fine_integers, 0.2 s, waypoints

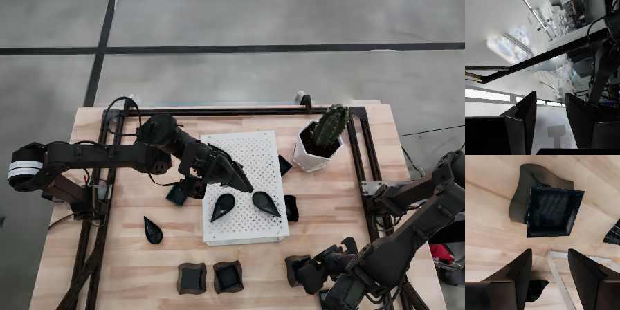R -168 -201 100, 12 36 -92, -45 85 27, 32. L -47 -6 422, -63 -73 27, 14 -44 -88, 24. Camera -191 22 914, 39 -1 -92, -2 -100 0
-16847,-20143,10045,-6418,28291,4915,3231,-4749,-584,42152,-9353,-15021,23018,2427

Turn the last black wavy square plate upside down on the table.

-12990,-19967,9498,-6466,28288,5030,3218,-4783,-568,42101,-9416,-15047,23019,2400
